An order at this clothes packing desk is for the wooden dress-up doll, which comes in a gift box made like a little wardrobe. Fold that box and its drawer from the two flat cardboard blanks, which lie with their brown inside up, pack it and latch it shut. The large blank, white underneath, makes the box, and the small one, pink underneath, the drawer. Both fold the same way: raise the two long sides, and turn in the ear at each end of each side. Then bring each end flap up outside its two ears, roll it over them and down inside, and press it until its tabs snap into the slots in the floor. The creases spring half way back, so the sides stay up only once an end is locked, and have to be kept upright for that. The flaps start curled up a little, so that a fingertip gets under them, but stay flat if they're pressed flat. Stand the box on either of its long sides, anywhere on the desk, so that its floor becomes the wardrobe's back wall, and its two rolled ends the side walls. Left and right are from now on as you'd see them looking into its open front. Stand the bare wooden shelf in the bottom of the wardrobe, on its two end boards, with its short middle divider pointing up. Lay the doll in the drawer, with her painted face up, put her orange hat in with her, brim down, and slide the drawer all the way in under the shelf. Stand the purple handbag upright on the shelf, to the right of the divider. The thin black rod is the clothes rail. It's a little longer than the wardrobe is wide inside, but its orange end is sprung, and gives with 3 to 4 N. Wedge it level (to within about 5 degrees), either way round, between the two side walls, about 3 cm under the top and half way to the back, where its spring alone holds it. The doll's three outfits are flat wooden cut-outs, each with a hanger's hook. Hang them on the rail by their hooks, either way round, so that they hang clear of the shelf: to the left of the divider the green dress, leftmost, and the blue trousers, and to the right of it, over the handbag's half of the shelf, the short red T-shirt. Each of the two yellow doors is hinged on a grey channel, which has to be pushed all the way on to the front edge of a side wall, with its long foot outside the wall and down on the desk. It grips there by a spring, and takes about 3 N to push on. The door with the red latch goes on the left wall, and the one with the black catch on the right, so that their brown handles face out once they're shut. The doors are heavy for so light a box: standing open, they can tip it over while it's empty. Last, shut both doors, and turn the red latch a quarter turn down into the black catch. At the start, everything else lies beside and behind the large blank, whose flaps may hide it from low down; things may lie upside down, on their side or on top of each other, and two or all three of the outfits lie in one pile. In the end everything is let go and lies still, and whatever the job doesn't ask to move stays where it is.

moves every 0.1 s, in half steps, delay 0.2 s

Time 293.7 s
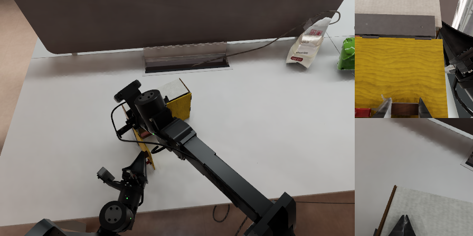C560 R461651345444558560573500568000 L474660315524503597498400503026

R501530490493498493500 L493502511
R501530490493498493500 L491504511
R501528490492498495500 L491506513
R499526490492498495500 L489508513
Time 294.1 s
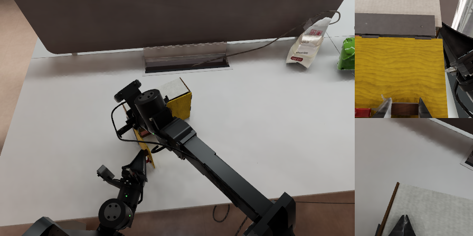C560 R461651345445558560574500568000 L474660317525502597497400503026

R499524490494498496500 L489508511
R499522490494498496500 L487508509
R499522490494498496500 L489508507
R499524488492498495500 L487508507
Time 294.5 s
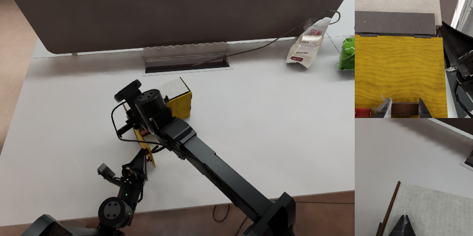C560 R461651345445558560574500567000 L475660317526501597497400502026

R501524490492498495500 L487508507498496502490
R501522490492498495500 L487508507498496502490
R499524488492498495500 L489508507498494502490
R499522488494498496500 L489508507498494502490
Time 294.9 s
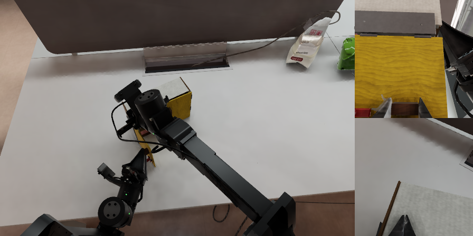C560 R461651345445558560574500567000 L475660317527501596497400502026

R499524490494498496500 L488508505496494502490
R499524490492498495500 L488508503496494502490
R499522488492498495500 L488508503496494502490
R499522488492498495500 L488508503496494502490
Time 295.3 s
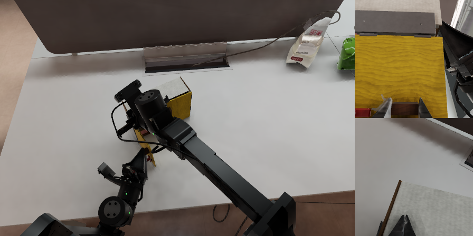C560 R461651345445558560574500567000 L475660318527501596497400502026

R499524488494498496500 L488508503496494502490
R499524488494498496500 L490508503498494502490
R499524488492498495500 L490508503498496502490
R499522488493498493500 L490506503
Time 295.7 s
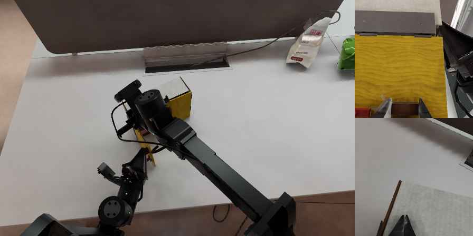C560 R461651345445557560574500567000 L475660318526501596497400502026

R499524488493498493500 L490508503
R501524490492498495500 L492506501
R499522490494498496500 L492506501
R499524490494498496500 L492506501
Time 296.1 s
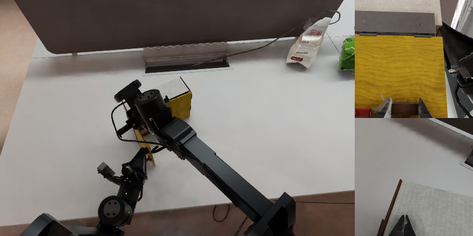C560 R461651345445558560574500567000 L475660318526501596497400502026

R499522490494498496500 L492506501
R501522490492498495500 L492506501
R501522490492498495500 L492506501
R501524490492498495500 L494506501
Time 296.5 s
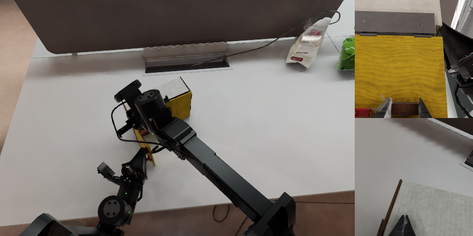C560 R461651345445558560574500567000 L474660318526501596497400502026

R499522490494498496500 L494506500
R501522490494498496500 L494506500
R501522490494498496500 L494506500
R501522490494498496500 L494504500
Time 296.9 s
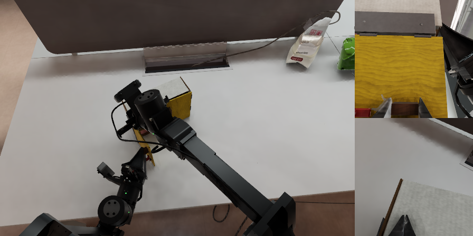C560 R461651345445558560574500567000 L474660318526501597497400502026

R501522490494498496500 L494504500
R501522490492498495500 L494506500
R501522490492498495500 L494506500
R501522490492498495500 L494506500
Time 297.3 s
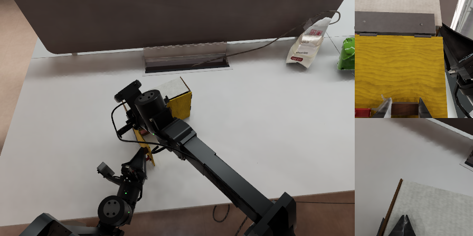C560 R461651345445557560574500567000 L474660318526501597497400502026

R501522488494498496500 L494506501
R503524484494498496500 L494504500
R505524482492498495500 L494504503
R506524480493498493500 L496504504
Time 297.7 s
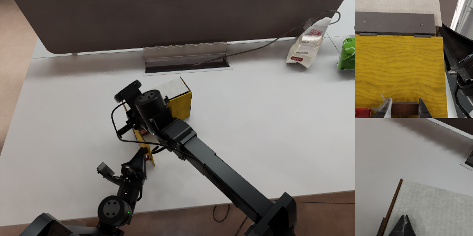C560 R461651345445557560574500568000 L474660318526501597497400502026

R506526480493498493500 L496502506
R508526481493498493500 L495502508
R505526484493498493500 L496504506
R505526486493500493500 L498502504
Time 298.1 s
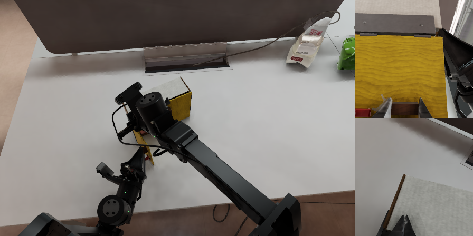C560 R462651343444557560573500568000 L473660319525501597497400502026

R505524488492500495500
R505526488493500493500 L498504502
R505526490493500493500
R505526490493500493500
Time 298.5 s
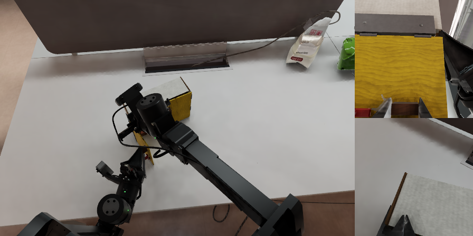C560 R462651343444557560573500568000 L473660319525501597497400502026

R505526490493500493500
R505526490493500493500
R505526488493500493500
R505526490493500493500
R505526490493500493500
R505526490493498493500
R505526490493500493500
R505530488493500493500
R505534486493500493500
R507532487491500493500 L498502502
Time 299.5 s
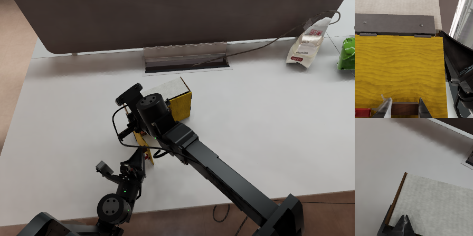C560 R462651343444557560573500568000 L473660319525501597497400502026

R507532485491498491500 L498502506
R507534485491498491500 L497502508
R507532485491500493500 L497502508
R507532487491500493500 L498502506
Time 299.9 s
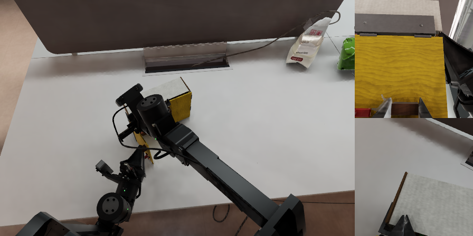C560 R462651343444556561573500568000 L473660320525502597497400502026

R507534487491500491500 L498502506
R507532487491500491500
R507532487491500491500
R507532487491500491500
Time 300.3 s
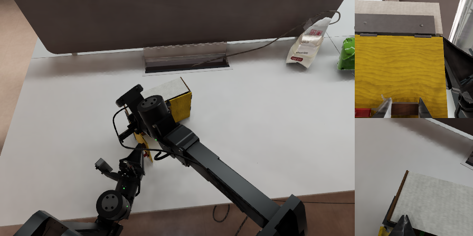C560 R462651342444556561573500568000 L472660321525502597497400502026

R507532487491500491500
R507532489491500491500
R507532489491500491500
R507534489491500491500
R507532489491500493500
R507532489491500493500
R505532488491500493500
R505532488491500491500
R507532489491500491500
R507532489491500493500
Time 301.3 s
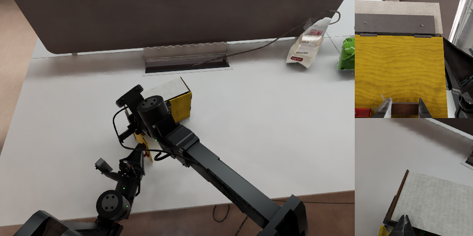C560 R462651342444556561573500568000 L472660321525502597497400502026

R502516494491498493500 L502502500500500500517
R500498500491500493500 L502502500500500500517
R502474498493500493500 L508496499500504500511
R506450497 L535476491508516497500
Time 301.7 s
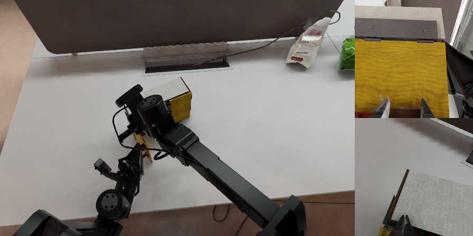C560 R462651342445558560573500568000 L468662323520505598499400505035

R541442485500504500514 L535474491508516495500
R572432480506510504510 L523478494508510497500
R597416486513518511517 L510486497504504498500
R603388496525522518510 L506492499
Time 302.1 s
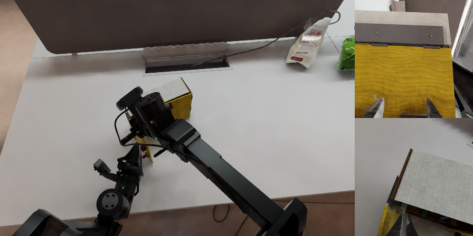C560 R468655335451571551573501569007 L470662322522505597499400505041

R604392501529522518518 L504496500
R603406496527520516513
R605418495525522516518
R605422497525522516512
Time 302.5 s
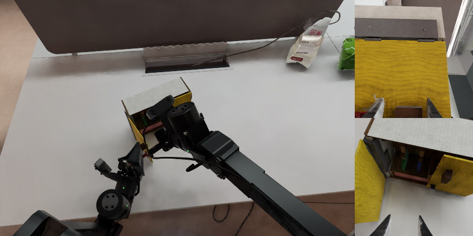C560 R490652326457573553579501562029 L471661322523503597498400504041

R605428497525522514517 L524500520500490500500
R605434497525520514512 L551498540500480498500
R603444494525520512518 L553506557498470500500
R603448494527518512512 L539512563496462502500
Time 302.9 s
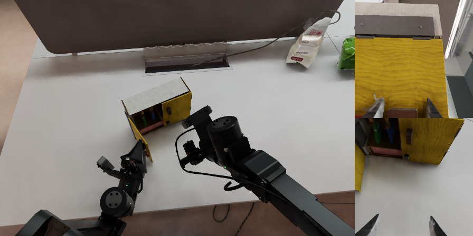C560 R509651319462573557584502554048 L473659324521502598497400502041

R603454494527518510517 L516514574494458501500
R603458496527518510512 L504514577494458501500
R601466496527516508517 L491514563494464501500
R600472498528516506512 L486514547494472503500
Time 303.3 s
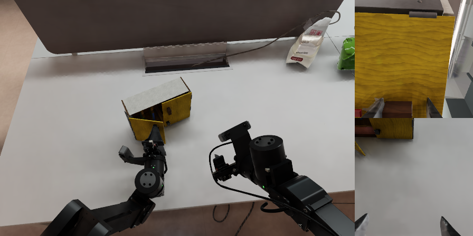C560 R531654311468573560590503544070 L482658336502500600496400500041

R559458515528510506506 L483514537496478504500
R518442530528504504500 L481512535496480502500
R497434538530502504500 L484512521496486502500
R501434538530504504500 L487512507498492502500
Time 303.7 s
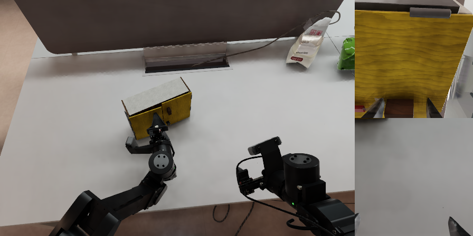C560 R549660304473574562593504536087 L481659348482501598496400501041

R501434538528504504500 L492510501
R503436536528504504500 L492508501
R502448530524504502500 L492506501
R502466522516502501500 L492506501
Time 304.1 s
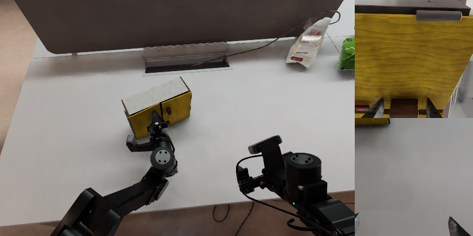C560 R548657306472571565593503537087 L480660350479502598497400501041

R501480512508502501500 L494504501
R500488506 L496502500
R500494504
hold
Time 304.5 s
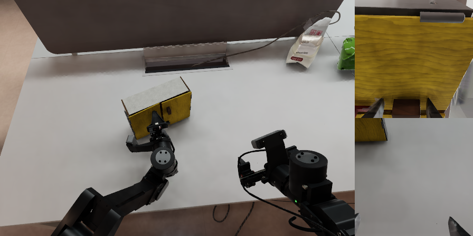C560 R548652309472565570593501536087 L479660350479502598497400502041

hold
hold
hold
L509502465498500502500
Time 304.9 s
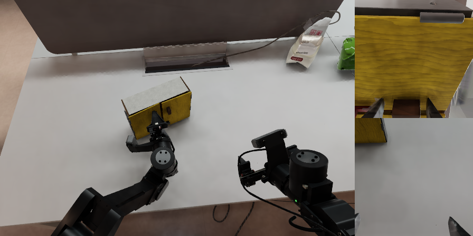C560 R548651309472565571593501536087 L479660349478502598497400501041

L518504429
L525500438490504519495
L525494464485508537495
L511504491475508554491
L506514499469510564493
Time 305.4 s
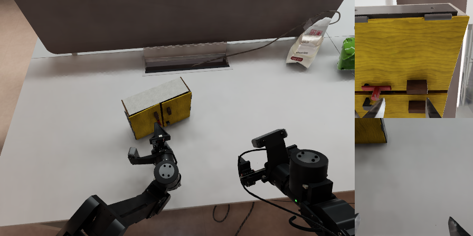C560 R548651310472565571593501536087 L481663340478505597505400507038

L508518503466512569490
L510518503466516569493
L512518503466518569490
L510514503466518567493
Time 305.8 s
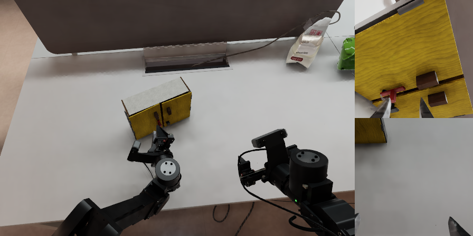C560 R548651310472565571593501536087 L480666339478515596543413523027

L512514503468520566490
L510516503468520566493
L510516503466522567492
L510514501466522567495
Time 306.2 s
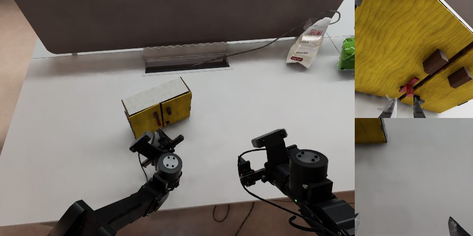C560 R548651310472565571593501536087 L481671339479526594576444532014

L510516501466524565490
L508518501467526563493
L508510501479518540500
L506502499491510517500
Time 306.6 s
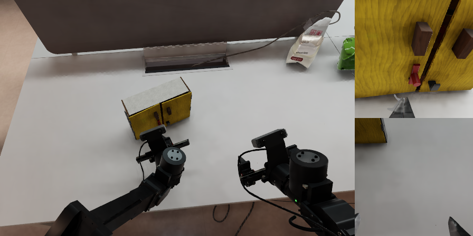C560 R548651310472565571593501536087 L481675339478537590595487529000

L506496499498504504500
L506496499
L506494499
L506494499
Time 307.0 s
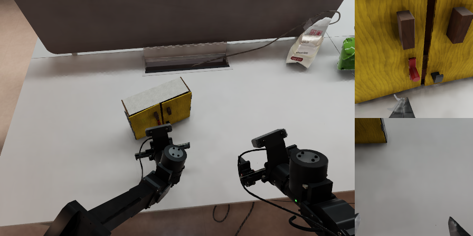C560 R548651310472565571593501536087 L480676339477540589597501524000

L506494499
L506494500
L504496500
hold
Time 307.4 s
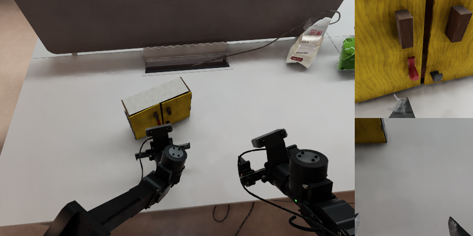C560 R548651310472565571593501536087 L481676339478540589597501523000

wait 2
L509496515
L519492532
L523496540
L519506536
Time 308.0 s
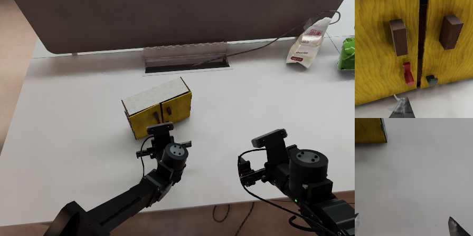C560 R548651310472565571593501536087 L483674341479539589597500523000

L517508536
L519504538
L507508531
L494512522
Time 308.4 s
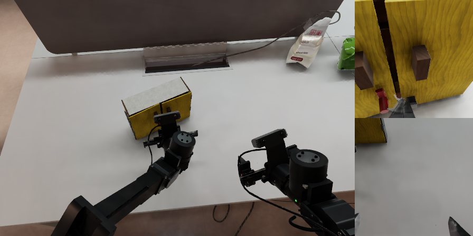C560 R548651310472565571593501536087 L488672349479539590597499523000

L487512517
L487510517
L493510511
L498512506
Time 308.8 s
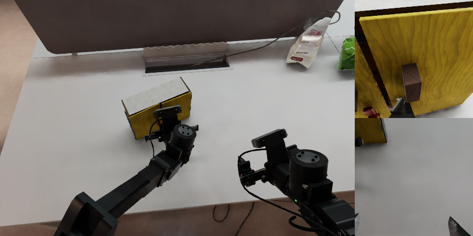C560 R548651310472565571593501536087 L487672353479540589597500523000

L506512480
L516512457
L498512450
L473502460
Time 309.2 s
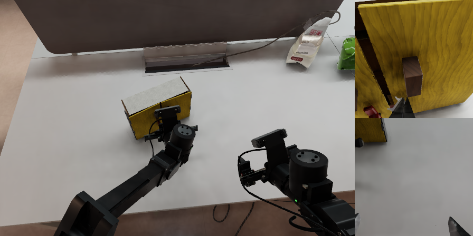C560 R548651310472565571593501536087 L488674351479541589597502523000

L448502474504496496500
L439504481504496498500
L453500506
L465496531
